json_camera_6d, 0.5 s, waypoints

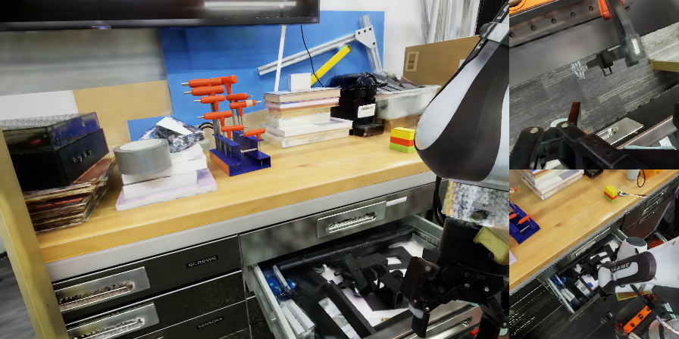R 271 238 340, -18 98 6, -98 -18 4, 88. Camera 576, -8 -94 -34
{"arm": {"position": [0.271, 0.238, 0.340], "rotation": [-0.053, 0.055, -0.997, -0.983, -0.181, 0.042], "gripper": 0.088}}

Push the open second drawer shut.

{"arm": {"position": [0.264, 0.306, 0.365], "rotation": [-0.008, 0.064, -0.998, -0.978, -0.209, -0.005], "gripper": 0.088}}
